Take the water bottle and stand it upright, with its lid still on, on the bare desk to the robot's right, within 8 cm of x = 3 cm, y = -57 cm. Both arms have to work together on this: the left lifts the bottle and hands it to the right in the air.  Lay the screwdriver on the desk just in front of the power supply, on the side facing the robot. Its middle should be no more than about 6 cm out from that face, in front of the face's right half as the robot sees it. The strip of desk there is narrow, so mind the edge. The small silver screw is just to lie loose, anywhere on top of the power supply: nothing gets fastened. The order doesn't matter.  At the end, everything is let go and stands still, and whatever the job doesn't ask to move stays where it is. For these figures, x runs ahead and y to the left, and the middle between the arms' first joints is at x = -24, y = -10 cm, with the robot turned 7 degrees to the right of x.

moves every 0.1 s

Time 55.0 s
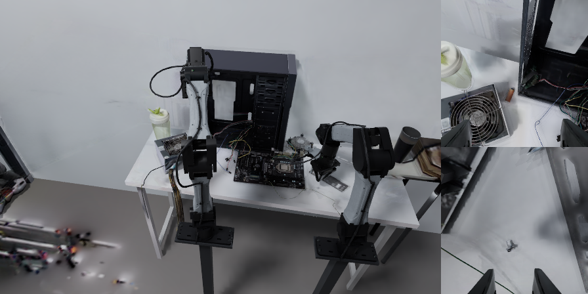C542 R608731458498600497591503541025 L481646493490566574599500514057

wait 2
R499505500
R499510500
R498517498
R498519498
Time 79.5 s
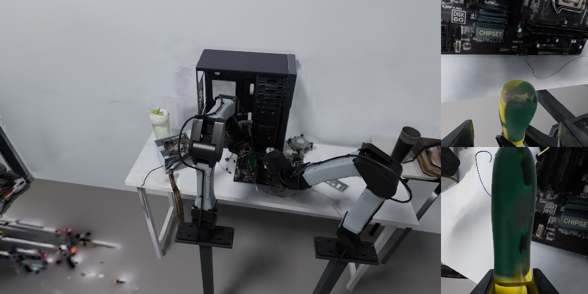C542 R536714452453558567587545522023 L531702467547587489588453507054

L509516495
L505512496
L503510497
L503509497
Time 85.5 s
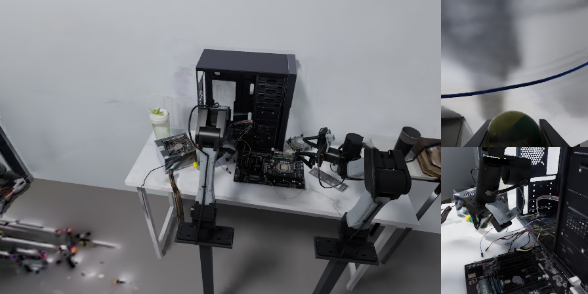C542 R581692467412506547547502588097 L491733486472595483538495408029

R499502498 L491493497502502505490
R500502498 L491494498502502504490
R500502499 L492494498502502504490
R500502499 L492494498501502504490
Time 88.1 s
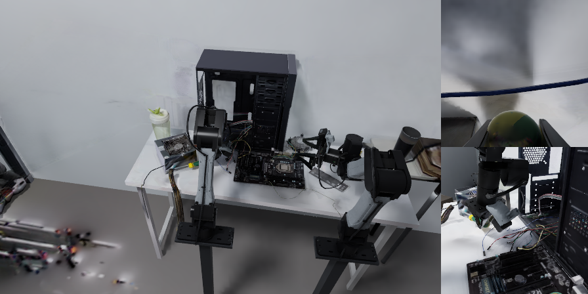C542 R581692466411506546546503589097 L486736488469594490536502407029

L500517495495500500490
L500516495495500500490
L500516495495500500490
L501516495495500500490
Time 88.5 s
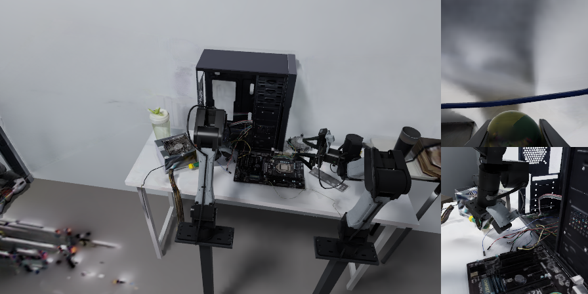C542 R581692466411506546546503589097 L485738487469594488536500407029

L501513495496500500490
L501506498
L501502499
hold
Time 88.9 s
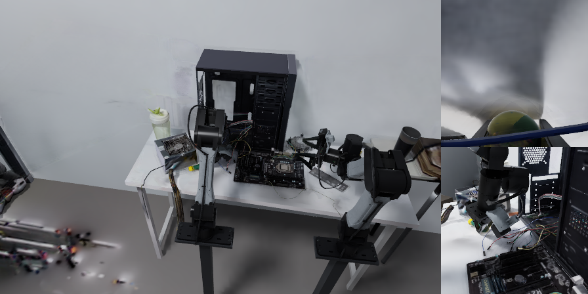C542 R581692466411506546546503589097 L485740486468594486536498407029

hold
L501503500
L501505499
L501504499
L501503498
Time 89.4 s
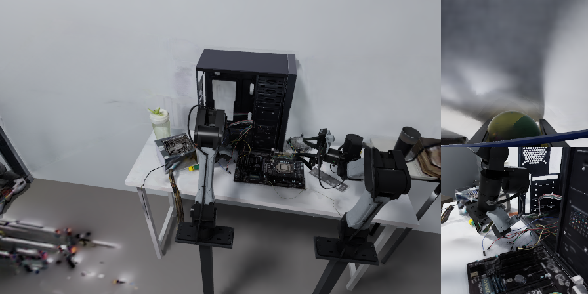C542 R581692466411506546546503589097 L485741487468594486536498407029

L501503498
L501503498
L501503498
L501503498
L501503498
L501503498
L500502499
L500500500
L500500500499500500526
L500500500499500500526
L500500500499500500521
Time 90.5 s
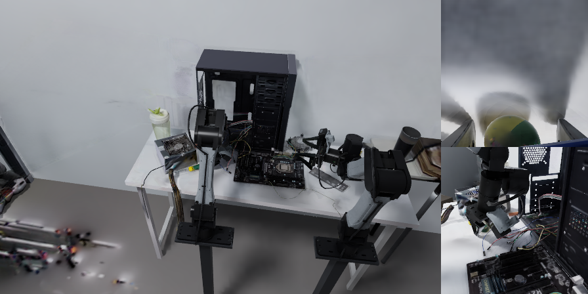C542 R581692466411506546546503589097 L485741486468594486536498407052

L501499501
L501498502
L501498502
L502493503
L504488503
L507476506503499499500
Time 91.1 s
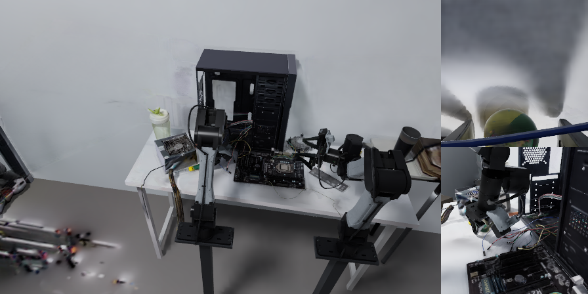C542 R581692466411506546546503589097 L485740486468593484536496407053

L510465508505498498500
L513449512511495496514
L516435515517493493514
L512430517524489490517
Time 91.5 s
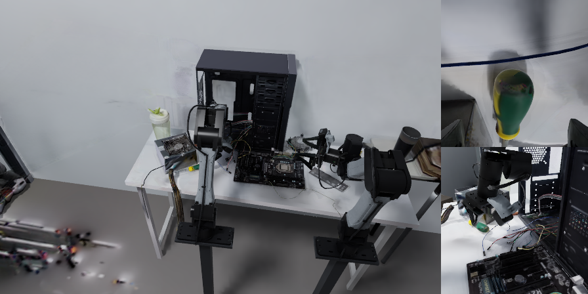C542 R581692466411506546546503589097 L487731487470594485539498408066

L507432517529486487511
L497447514530483485510
L488460510530482483506
L480473502528481483506
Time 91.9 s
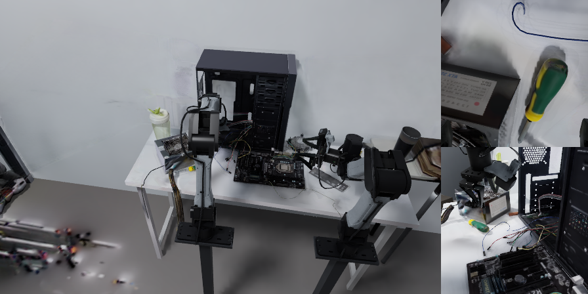C542 R581692466411506546546503589097 L485714494483597517556523420083

L480479500527482482500
L481480500527483481505
L482479501527484481500
L482479501527484481505
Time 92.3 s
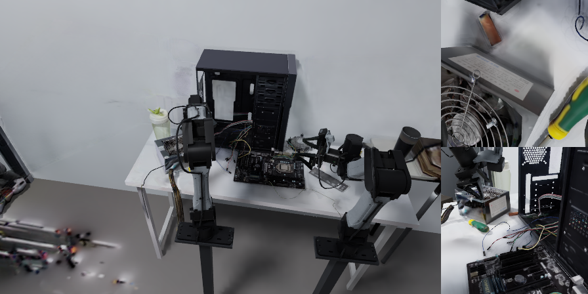C542 R581692466411506546546503589097 L476711496491591541572534440088

L483479501528484481500
L483480500528484480505
L483480500528485480500
L482482501528485480500
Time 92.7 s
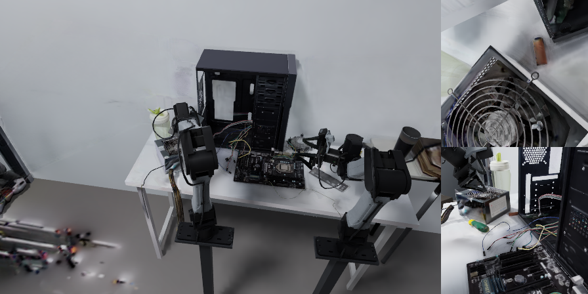C542 R581692466411506546546503589097 L467707499493574567587538467094

L481484502528485479500
L477489503527485479500
L474494504527486479500
L469501506526486478500
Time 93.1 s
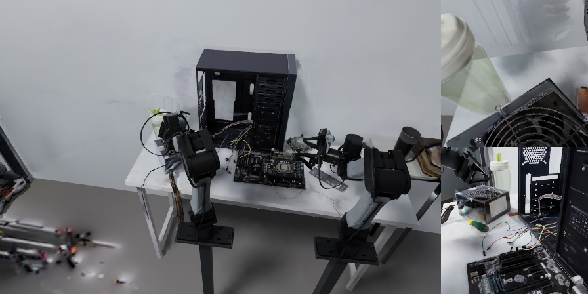C542 R581692466411506546546503589097 L456701503488546588595531497094

L466514507524487477500
L468521506520488477500
L472520505517489478500
L481513503513492482500
